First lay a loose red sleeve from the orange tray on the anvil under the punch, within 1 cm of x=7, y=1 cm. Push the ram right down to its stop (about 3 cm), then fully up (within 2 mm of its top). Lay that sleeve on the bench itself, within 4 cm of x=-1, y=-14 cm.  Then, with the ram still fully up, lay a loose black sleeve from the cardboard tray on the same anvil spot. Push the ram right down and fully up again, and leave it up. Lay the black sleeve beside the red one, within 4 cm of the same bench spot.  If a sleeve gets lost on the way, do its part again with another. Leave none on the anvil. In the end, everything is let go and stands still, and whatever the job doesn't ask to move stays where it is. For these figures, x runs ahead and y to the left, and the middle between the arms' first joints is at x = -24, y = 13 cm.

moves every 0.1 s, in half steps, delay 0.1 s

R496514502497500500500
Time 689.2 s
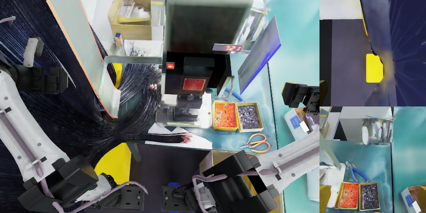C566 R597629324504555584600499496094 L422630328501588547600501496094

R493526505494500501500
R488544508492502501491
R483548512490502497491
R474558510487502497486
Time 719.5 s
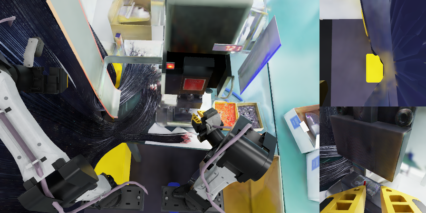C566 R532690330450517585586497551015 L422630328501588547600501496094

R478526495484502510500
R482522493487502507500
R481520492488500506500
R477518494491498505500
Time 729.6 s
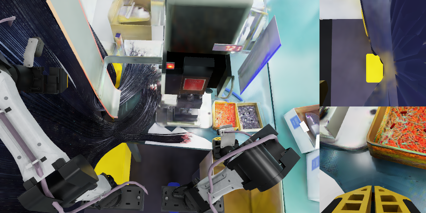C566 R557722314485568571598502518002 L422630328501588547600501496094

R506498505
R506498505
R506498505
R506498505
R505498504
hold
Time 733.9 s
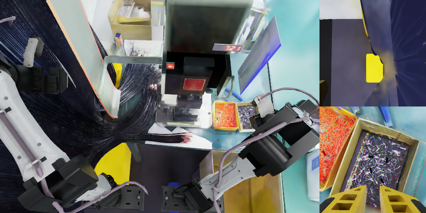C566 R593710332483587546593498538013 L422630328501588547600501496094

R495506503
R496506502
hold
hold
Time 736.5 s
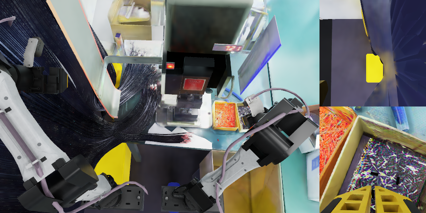C566 R590721337480588544591500542002 L422630328501588547600501496094

R495506496
R498498499500500500498
R502490501
R505480504502500497498
R509470507506500492498
R511456499505500494498
R508444486
R516430477505500494498
R527420476510498487498
R533424478511500486498
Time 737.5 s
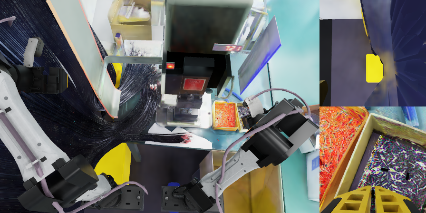C566 R588719334477588541591504542002 L422630328501588547600501496094

R529434482510500487498
R519450489509498489498
R515456497509498489498
R516456500509498489498
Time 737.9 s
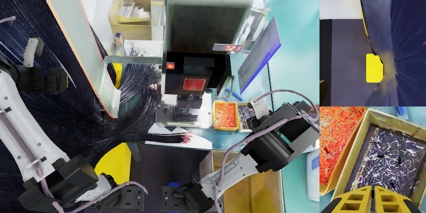C566 R590715331478588542591503541002 L422630328501588547600501496094

R516458500509498489498
R517458501509498489498
R517458501509498489498
R514462501507498491498
R507476501505498494498
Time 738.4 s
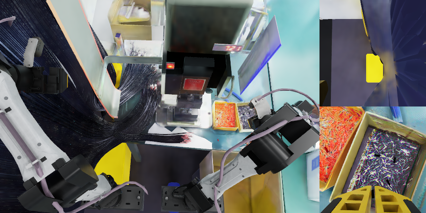C566 R592712331481588544591499542002 L422630328501588547600501496094

R502490501
hold
hold
hold
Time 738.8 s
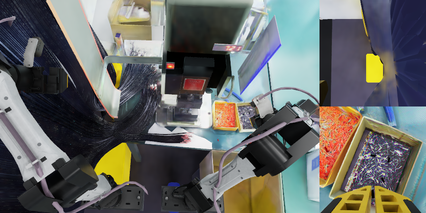C566 R593710331482588545591496542002 L422630328501588547600501496094

R488498498505502504499
R480494497508502506499
R457486489516502512499
R446474490524504514499
R433468485529506518499
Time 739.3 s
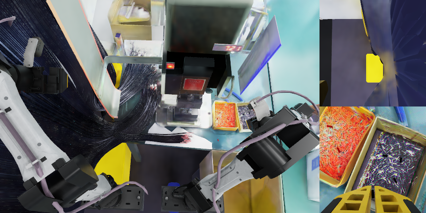C566 R588710329479586547591499542002 L422630328501588547600501496094

R426464484531506519499
R427466486529506521499
R426466487531506522499
R423466487533506523499
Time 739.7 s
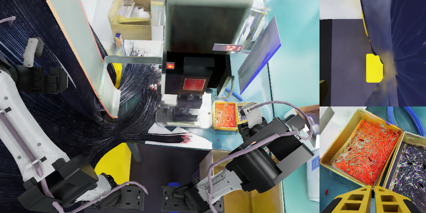C566 R576705324475576559592499540002 L422630328501588547600501496094

R419466487534506525499
R444472494525504520499
R442474500524502521499
R435474502525500523499
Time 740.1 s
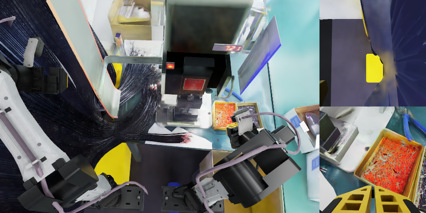C566 R565701321470565570592501538002 L422630328501588547600501496094

R422474499526498526499
R415472504526496531499
R410470510527494534499
R420474511522492533499
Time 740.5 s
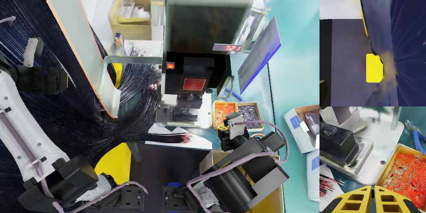C566 R554698320466552578592502539002 L422630328501588547600501496094

R419478515520492536499
R418482519519490538499
R433488511507492536499
R438492507501492537499
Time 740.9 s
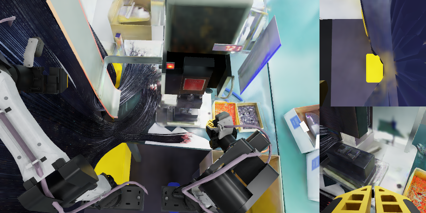C566 R543695323458537583590503544002 L422630328501588547600501496094

R447494512506494528499
R443498514506492528499
R444510506497492533499
R458514502489494533499
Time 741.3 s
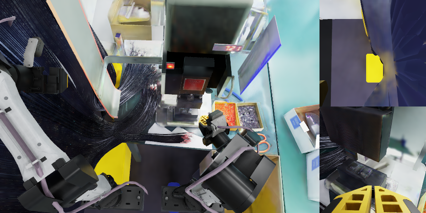C566 R537692326453525585587499548002 L422630328501588547600501496094

R466512501490496528499
R470508502494496521499
R470512502494496521499
R473514502492496519499
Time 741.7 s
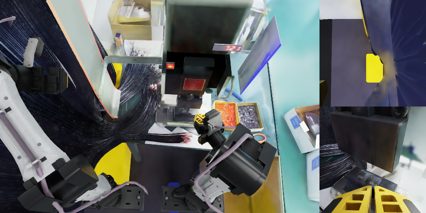C566 R532691327450520584586502551002 L422630328501588547600501496094

R475510503497494513499
R475502506505492504499
R479506504502494504499
R484514500494496508499
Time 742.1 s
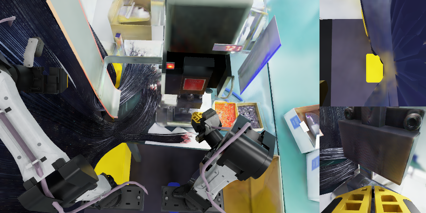C566 R530689329448515584585497553002 L422630328501588547600501496094

R490516497490500510499
R491514498491500508499
R493514499492500507499
R494512501492500507499
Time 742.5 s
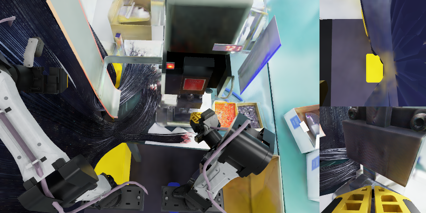C566 R529690328447515583584499554002 L422630328501588547600501496094

R497510500493500505499
R500506503
R502504501
hold
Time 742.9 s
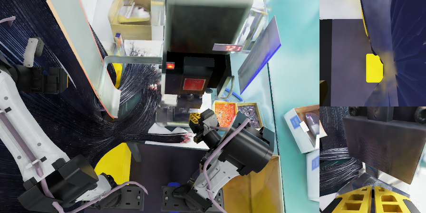C566 R528691328446516583584502554002 L422630328501588547600501496094

hold
hold
hold
R502498504
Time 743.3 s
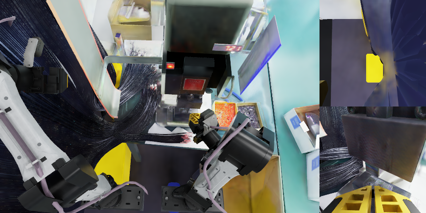C566 R528691328446516583584503554002 L422630328501588547600501496094

R502498504
R503498502
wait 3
R502502504501502498499
R504506508498506496499
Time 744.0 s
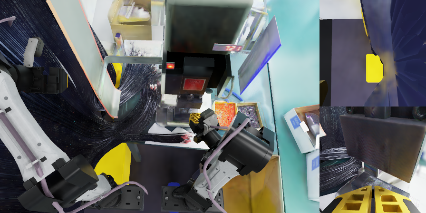C566 R528691329446516583584502554001 L422630328501588547600501496094

R503516515494512495499
R504522521488516493499
R503522522487518494499
R501518524488520496499
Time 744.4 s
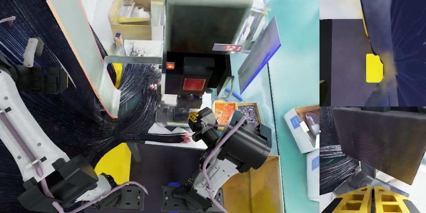C566 R528693330450520584586502551001 L422630328501588547600501496094

R503508525492518497499
R503506522494518498499
R505506517493516499499
R502506514493514499499
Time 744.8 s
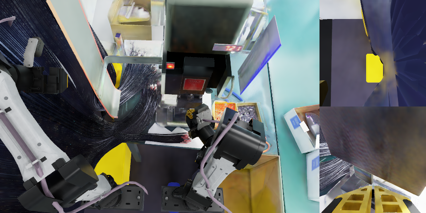C566 R526695334456525586589501546001 L422630328501588547600501496094

R500506513494512498499
R495502509497508498499
R495500506498504499499
R498498503
